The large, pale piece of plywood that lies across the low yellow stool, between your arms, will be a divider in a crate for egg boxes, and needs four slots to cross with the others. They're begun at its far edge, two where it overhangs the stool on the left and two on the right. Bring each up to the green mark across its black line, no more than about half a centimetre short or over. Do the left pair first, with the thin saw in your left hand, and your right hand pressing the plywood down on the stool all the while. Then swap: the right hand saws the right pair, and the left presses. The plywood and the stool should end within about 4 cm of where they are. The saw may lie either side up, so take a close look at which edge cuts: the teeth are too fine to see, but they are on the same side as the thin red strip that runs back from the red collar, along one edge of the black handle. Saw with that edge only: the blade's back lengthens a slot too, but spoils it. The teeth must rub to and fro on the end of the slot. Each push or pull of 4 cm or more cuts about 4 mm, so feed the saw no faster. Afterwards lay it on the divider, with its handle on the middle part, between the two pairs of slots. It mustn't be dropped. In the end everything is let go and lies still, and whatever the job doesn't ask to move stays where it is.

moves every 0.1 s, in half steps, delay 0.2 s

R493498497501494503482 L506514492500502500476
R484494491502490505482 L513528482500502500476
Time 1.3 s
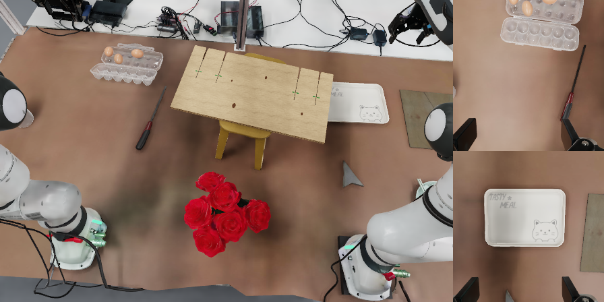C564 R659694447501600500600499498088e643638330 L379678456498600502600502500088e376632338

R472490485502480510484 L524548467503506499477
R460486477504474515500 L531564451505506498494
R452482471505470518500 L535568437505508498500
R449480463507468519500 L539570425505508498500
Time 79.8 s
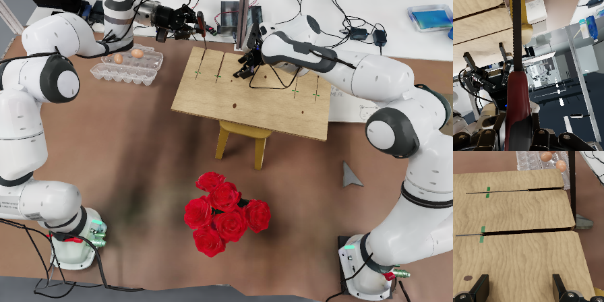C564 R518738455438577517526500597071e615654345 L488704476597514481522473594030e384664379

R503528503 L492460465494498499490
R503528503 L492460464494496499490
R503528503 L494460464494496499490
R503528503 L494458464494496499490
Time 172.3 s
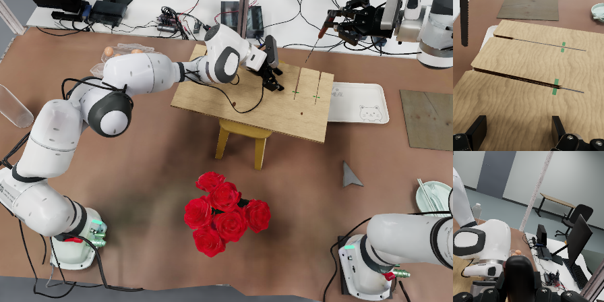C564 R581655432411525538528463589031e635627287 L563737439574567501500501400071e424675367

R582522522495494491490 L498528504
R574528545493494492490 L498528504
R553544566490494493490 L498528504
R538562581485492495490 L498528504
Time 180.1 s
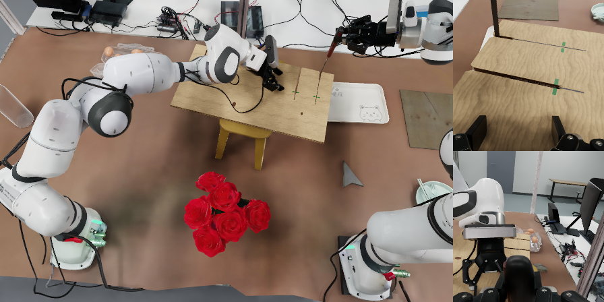C564 R597684446410532529525486596031e641631312 L563737439574567501500501400071e424675367

L498528504
R500480487495500502490 L498528504
R501458470488500503490 L498528504
R501450465487500505490 L498528504
R500448462488498503490 L498528504
R502490481488498503490 L498528504
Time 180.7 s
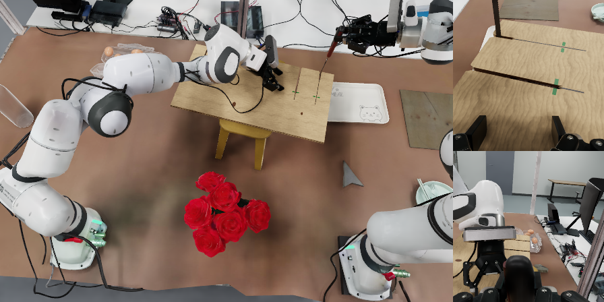C564 R597681445409531529527489596031e641631311 L563737439574567501500501400071e424675367

R505534498484498501490 L498528504
R505550502487496500490 L498528504
R508572512484496501490 L498528504
R509584519481496502490 L498528504
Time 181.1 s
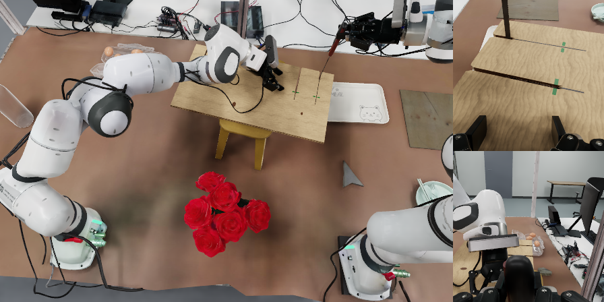C564 R598680444409530528527493596031e641630311 L563737439574567501500501400071e424675367

R506566516484496501490 L498528504
R506570516483496503490 L498528504
R505572518483494503490 L498528504
R505552513488494503490 L498528504
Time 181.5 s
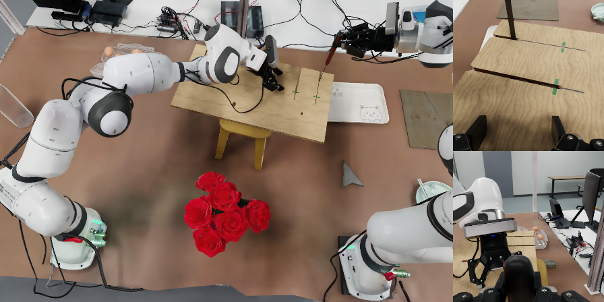C564 R598692446409531526528501596031e642632317 L563737439574567501500501400071e424675367

R502502501493494501490 L498528504
R499450488500494500490 L498528504
R497410477507496499490 L498528504
R495388467511496496490 L498528504
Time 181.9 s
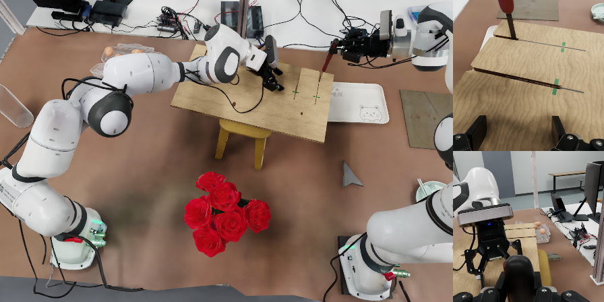C564 R598698448408531524527505596031e642634320 L563737439574567501500501400071e424675367

R494382455511498494490 L498528504
R493384448511498494490 L498528504
R497450463504498495490 L498528504
R501516483495496498490 L498528504
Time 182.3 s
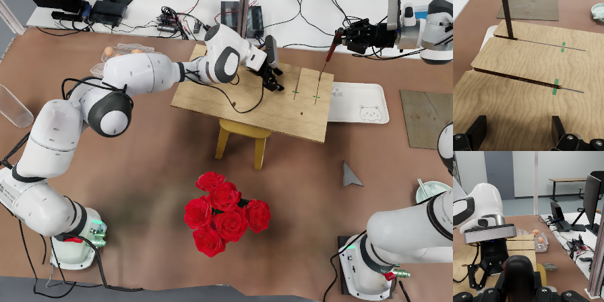C564 R598681446408530527527497596031e642632315 L563737439574567501500501400071e424675367

R503550493490496498490 L498528504
R506582505485496500490 L498528504
R509592515482496501490 L498528504
R508574512487496500490 L498528504
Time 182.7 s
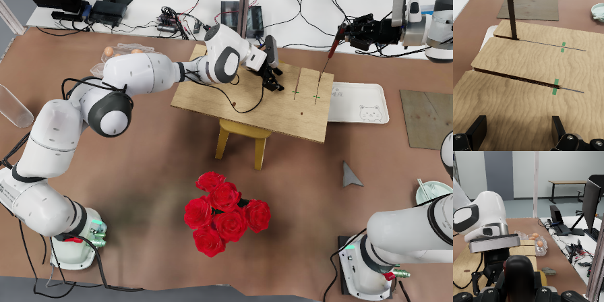C564 R597682445408530526527498596031e641631313 L563737439574567501500501400071e424675367

R508578512485496500490 L498528504
R506580511484496501490 L498528504
R503562508487496500490 L498528504
R500512496494494499490 L498528504
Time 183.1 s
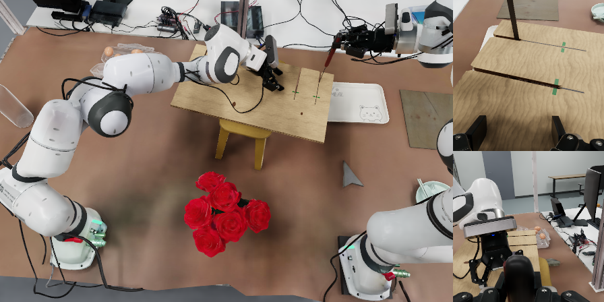C564 R599694447408531525528505596031e642633318 L563737439574567501500501400071e424675367

R498458486 L498528504
R495414478508494497490 L498528504
R494390469511496494490 L498528504
R493384457512496492490 L498528504
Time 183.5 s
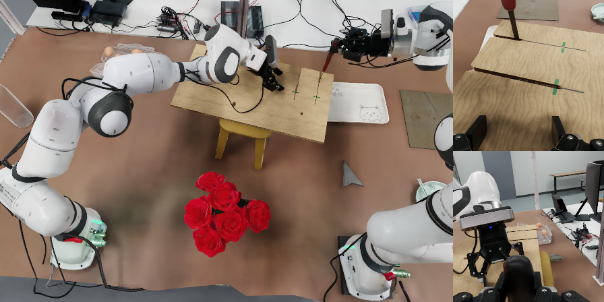C564 R598695448408530524527507596031e642633319 L563737439574567501500501400071e424675367

R490386449512498492490 L498528504
R494450464502496495490 L498528504
R499518482495496496490 L498528504
R504552491491496496490 L498528504
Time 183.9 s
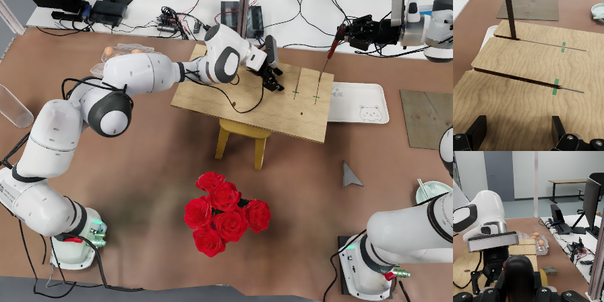C564 R597677445408529527527498596031e641631313 L563737439574567501500501400071e424675367

R505584502484496497490 L498528504
R508596510483496499490 L498528504
R508578510486496498490 L498528504
R508582510485496500490 L498528504
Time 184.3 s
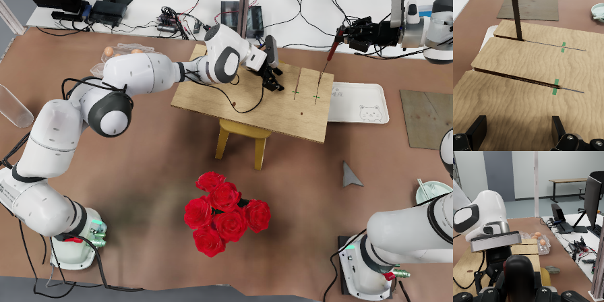C564 R597685445408530525527503596031e641631314 L563737439574567501500501400071e424675367

R507584510485496500490 L498528504
R506564505487496500490 L498528504
R501512494495494498490 L498528504
R498460481503494497490 L498528504
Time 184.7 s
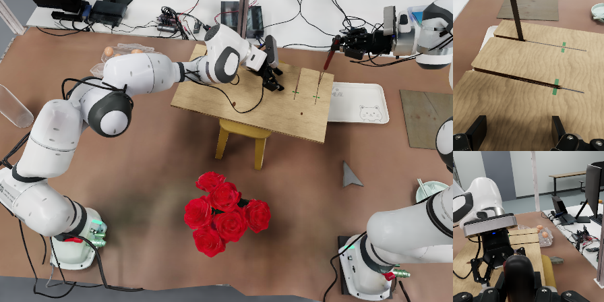C564 R598697447408530523528510596031e642633319 L564737439574567500500501400071e424675367

R495416472511494494490 L498528504
R493392462514494493490 L498528504
R491384452517496492490 L498528504
R490386445515496491490 L498528504
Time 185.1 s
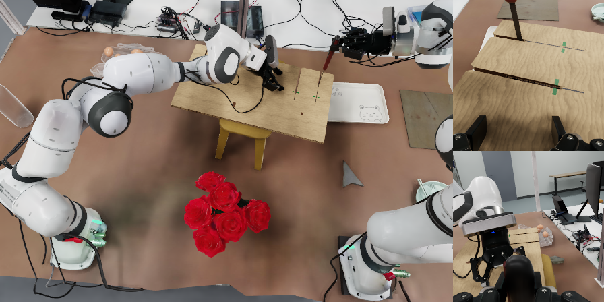C564 R598691446408530524527507596031e642633317 L564737439574567500500501400071e424675367

R494452464503496493490 L498528504
R500518485493496497490 L498528504
R504554495488496497490 L498528504
R506588505483496499490 L498528504
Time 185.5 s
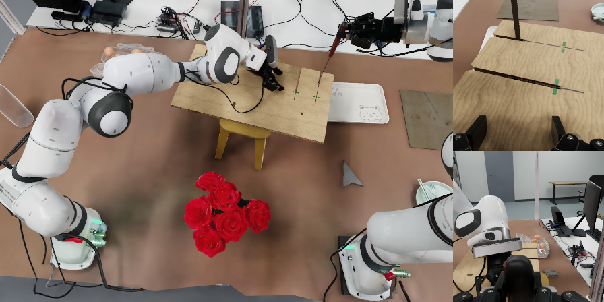C564 R597677443408529526527499596031e641631311 L564737439574567500500501400071e424675367

R508600510480496500490 L498528504
R507578508486496498490 L498528504
R507580508485496500490 L498528504
R508582506485496500490 L498528504
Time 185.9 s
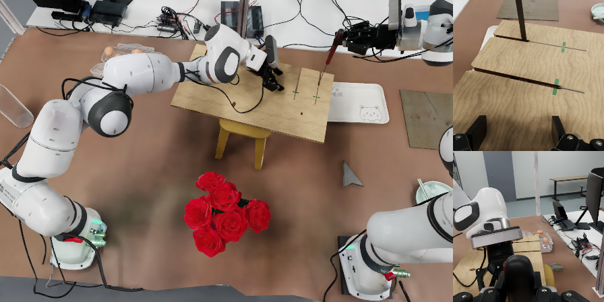C564 R597689445408530524527507596031e642632315 L564737439574567500500501400071e424675367

R507562503489496499490 L498528504
R503512488497496497490 L498528504
R498460475507496494490 L498528504
R494416464514496493490 L498528504
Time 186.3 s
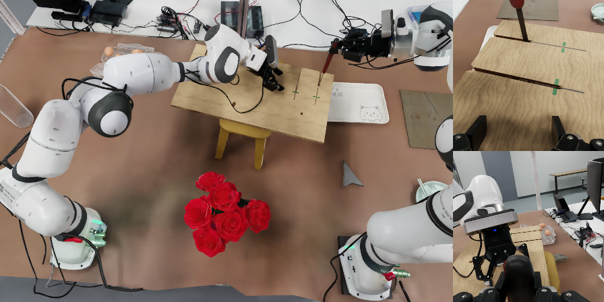C564 R598698446407530522527513595031e642633319 L564737439574567500500501400071e424675367

R493392457519496491490 L498528504
R490386449519496491490 L498528504
R489392442518496490490 L498528504
R494458460505496494490 L498528504
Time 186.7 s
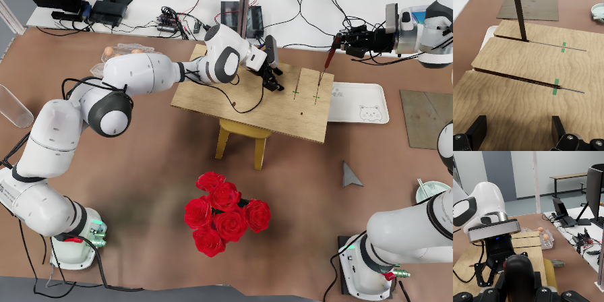C564 R597685444408530525527504596031e641632314 L564737439574567500500501400071e424675367

R501522483494496495490 L498528504
R504554495488496497490 L498528504
R507586508483496499490 L498528504
R508598512481496498490 L498528504
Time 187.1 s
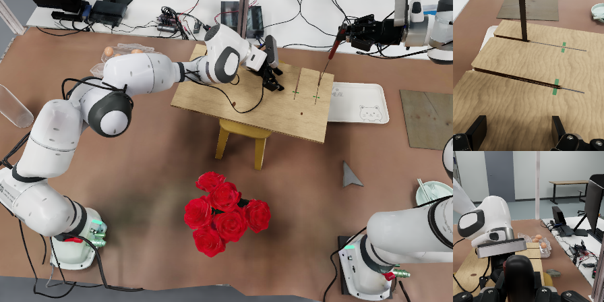C564 R597680441408529525527502596031e641630310 L564737439574567500500501400071e424675367

R507578510486496498490 L498528504
R507582508485496500490 L498528504
R508582506485496500490 L498528504
R507562503489496499490 L498528504
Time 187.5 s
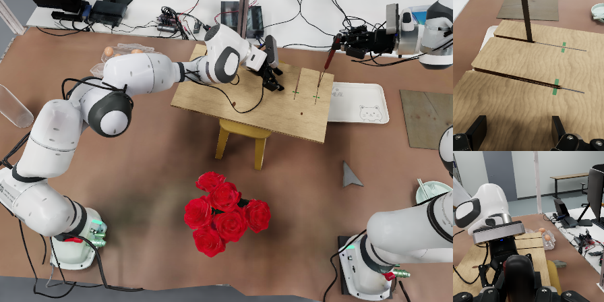C564 R597691443407530523527509596031e642632315 L564737439574567500500501400071e424675367

R502512490499496497490 L498528504
R496460474507496494490 L498528504
R494416464514496493490 L498528504
R493392457519496493490 L498528504
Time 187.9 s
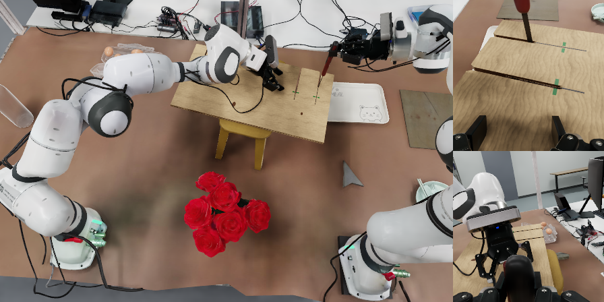C564 R597698444407530522527513595031e642633317 L564737439574567500500501400071e424675367

R490386449519496491490 L498528504
R489390442518496490490 L498528504
R493456462505496494490 L498528504
R499520482493496497490 L498528504
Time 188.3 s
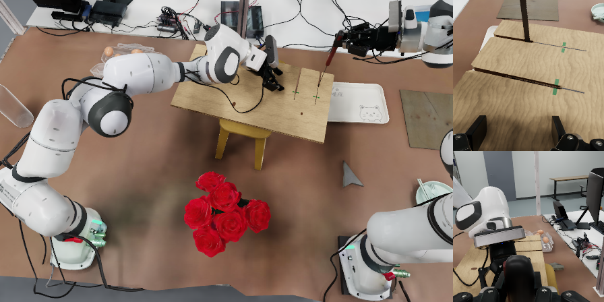C564 R597681441408529526527501596031e641630311 L564737439574567500500501400071e424675367

R504556495488496497490 L498528504
R506586507483496499490 L498528504
R508594512483496499490 L498528504
R507578510486496498490 L498528504
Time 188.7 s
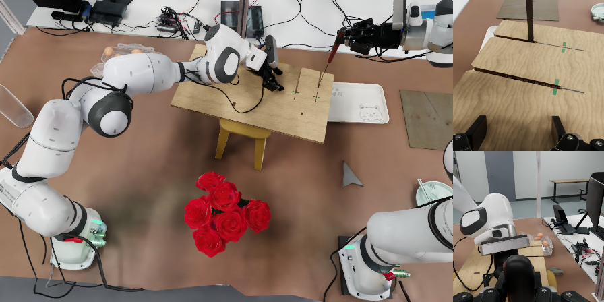C564 R596682440408530525527503596031e640630309 L564737439574567500500501400071e424675367

R506570507487496499490 L498528504
R507558503489496499490 L498528504
R507550503492496498490 L498528504
R506536501494496499490 L498528504
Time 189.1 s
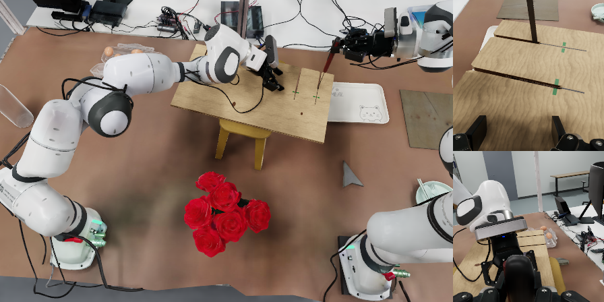C564 R596693441407530523527510596031e641631314 L564737439574567500500501400071e424675367

R503530497496496498490 L498528504
R502524495 L498528504
R504516502 L498528504
R506512507 L498528504
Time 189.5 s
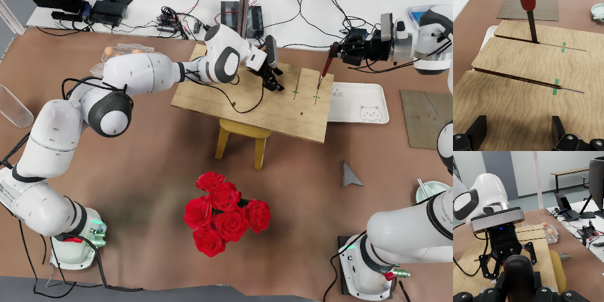C564 R597698442407531522527513595031e642632317 L564737439574567500500501400071e424675367

R508508512 L498528504
R510506518 L498528504
R510504522 L498528504
R512504523 L498528504
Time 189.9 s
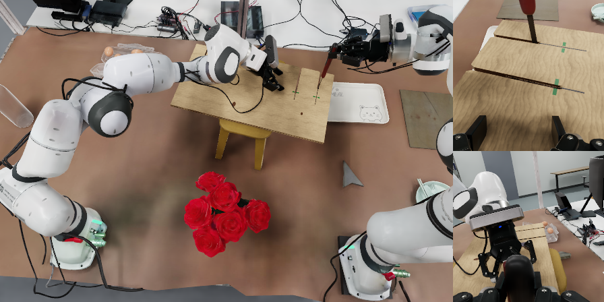C564 R597699442407531522527514595031e642633318 L564737439574567500500501400071e424675367

R510504518 L498528504
R509504513 L498528504
R507502508 L498528504
R506502505 L498528504
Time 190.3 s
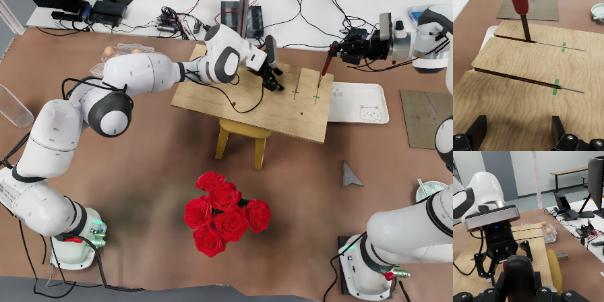C564 R597699445407531522527513595031e642633320 L564737439574567500500501400071e424675367

R507502503 L498528504
R507502503 L498528504
R507502503 L498528504
R506504501 L498528504
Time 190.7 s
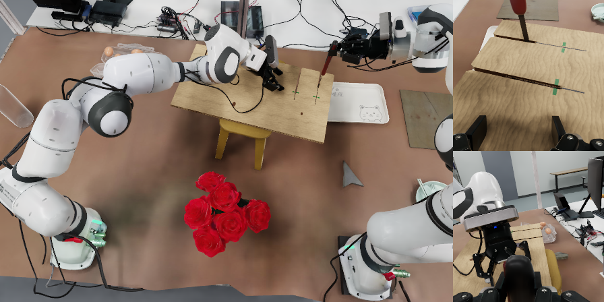C564 R597699445407530522527513595031e642634320 L564737439574567500500501400071e424675367

R504504495 L498528504
R502504495 L498528504
R501504494 L498528504
R501504494 L498528504
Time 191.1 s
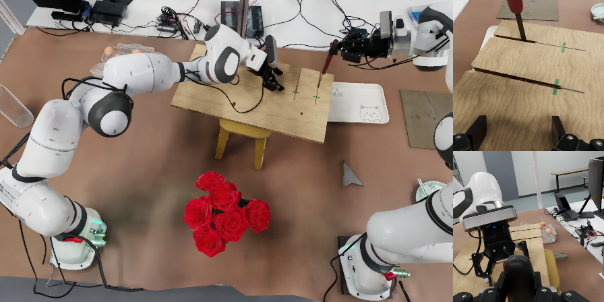C564 R598699446407531521526513596031e643634321 L564737439574567500500501400071e424675367

R502502495 L498528504
R502500496 L498528504
L498528504
L498528504
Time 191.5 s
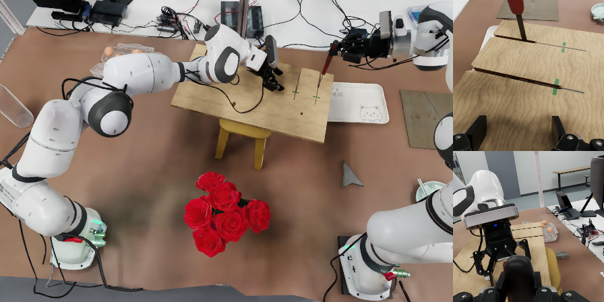C564 R598699445407531520525513596031e643634321 L564737439574567500500501400071e424675367

L498528504
R498500486 L498528504
R496500476497502501490 L498528504
R494500471 L498528504
R493498468 L498528504
R492464465504502500490 L498528504
R489430462510502498490 L498528504
R488402459517502497490 L498528504
R488388455520502496490 L498528504
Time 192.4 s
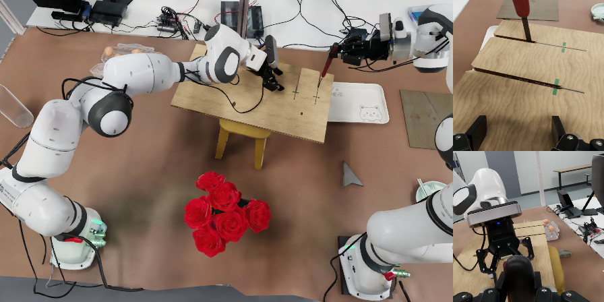C564 R598698443407532520525512596031e642633318 L564737439574567500500501400071e424675367

R486386449518502495490 L498528504
R485392447518502495490 L498528504
R490452469505504498490 L498528504
R496512494495504502490 L498528504
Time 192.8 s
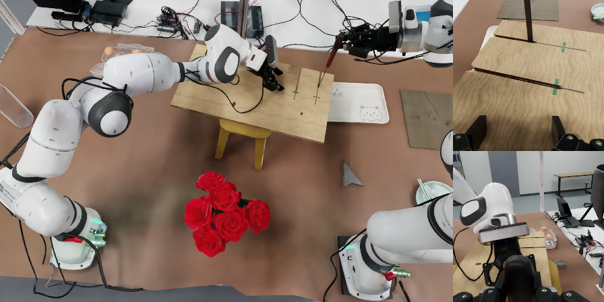C564 R597682439408532523525501597031e641630310 L564737439574567500500501400071e424675367

R499544506491504505490 L498528504
R501576518486504507490 L498528504
R503588523484504506490 L498528504
R500570520488502508490 L498528504
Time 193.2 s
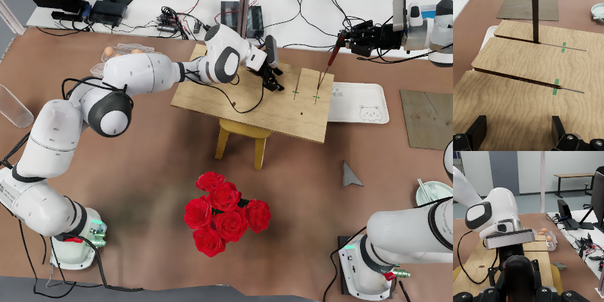C564 R597683438408533523525503597032e640630308 L564737439574567500500501400071e424675367

R497574516488502508490 L498528504
R493576515486502507490 L498528504
R492554512490502507490 L498528504
R488502497500502504490 L498528504
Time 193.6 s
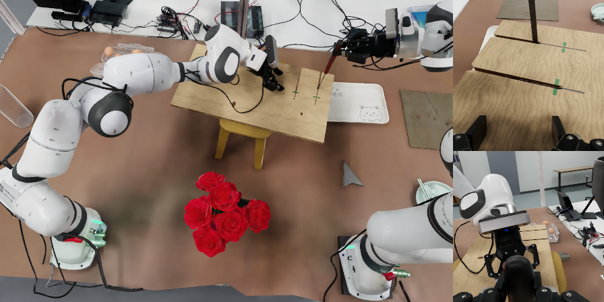C564 R598695440408533521525510596032e642631314 L564737439574567500500501400071e424675367

R483450484508502502490 L498528504
R481408474517502501490 L498528504
R480384467521502498490 L498528504
R480376458522502499490 L498528504
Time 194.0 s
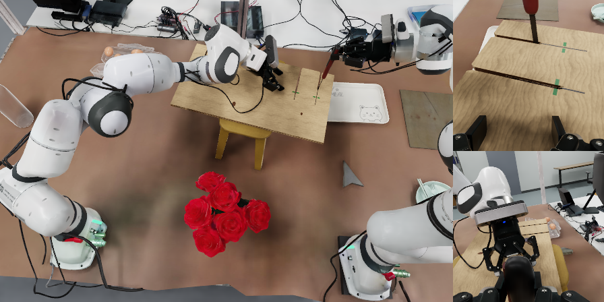C564 R598696440408533520525511596032e642632314 L564737439574567500500501400071e424675367

R479380451521502498490 L498528504
R485444471508502502490 L498528504
R492508494496504505490 L498528504
R495542506491504505490 L498528504
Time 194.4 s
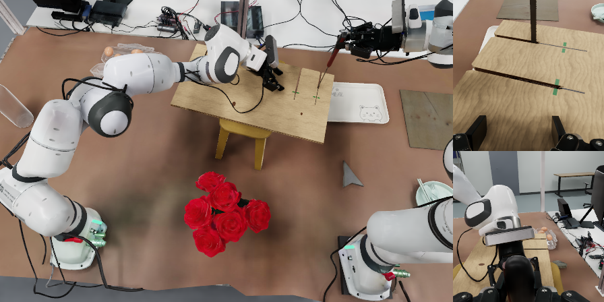C564 R597679436409533524525499597032e640629307 L564737439574567500500501400071e424675367

R496574518486504507490 L498528504
R498586523483504508490 L498528504
R497566521488502508490 L498528504
R497570521488502508490 L498528504
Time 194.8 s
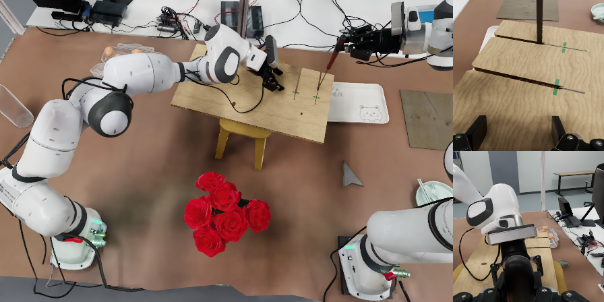C564 R597687436408533522525505597032e640630308 L564737439574567500500501400071e424675367

R496572518488502508490 L498528504
R495552515490502507490 L498528505
R491500500500502504490 L498528505
R486450487509502504490 L498528505
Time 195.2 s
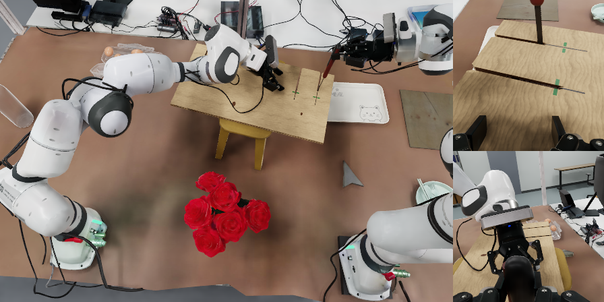C564 R598698438408534520525512596032e641631313 L564737439574567500500501400071e424675367

R484406477517502501490 L498528505
R481382469522502501490 L496528505
R481374460522502499490 L496528505
R479378455521504498490 L496528505
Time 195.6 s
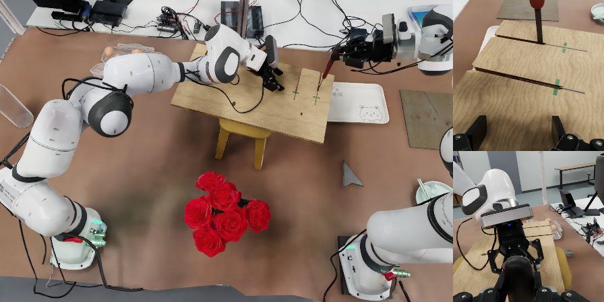C564 R597692437408533521525508597032e641631311 L564737439574567500500501400071e424675367

R483442475508504502490 L496528505
R489506495497504503490 L496528505
R494540508491504505490 L496528505
R495572520486504507490 L496528505
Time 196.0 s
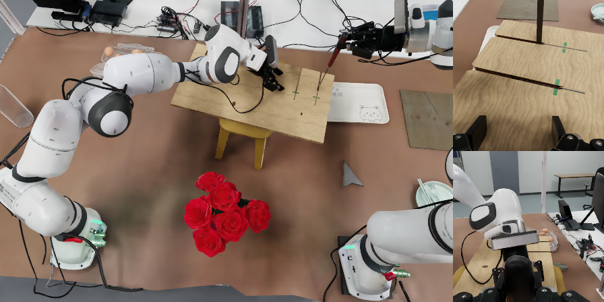C564 R596678433408533523525500597032e640629304 L564737439574567500500501400071e424675367

R497586525485504509490 L496528505
R498566523489504506490 L496528505
R496570523489504506490 L496528505
R495572520488504508490 L496528505
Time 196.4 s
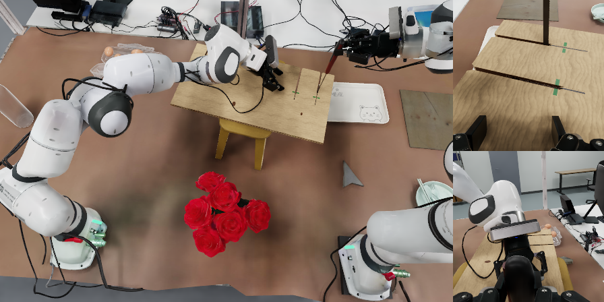C564 R597690435408533521525508597032e640630308 L564737439574567500500501400071e424675367

R493552515492502507490 L496528505
R490504502500502504490 L496528505
R486452487510502502490 L496528505
R484408477517502501490 L496528505
